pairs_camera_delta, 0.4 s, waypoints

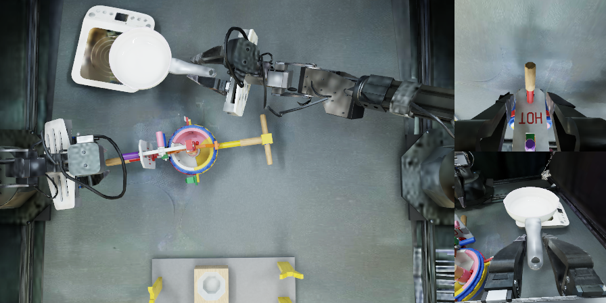R -62 -155 727, -94 -18 30, 20 -98 7, 23. L -239 19 740, 49 -2 87, -15 -99 6, 35. Camera 849, 0 -7 -100

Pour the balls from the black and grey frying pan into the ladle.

R: position x=-77 y=-47 z=+35 rotation rx=+1.1 ry=-0.9 rz=-6.3 grip=-14 | L: position x=+0 y=+0 z=+0 grip=-1
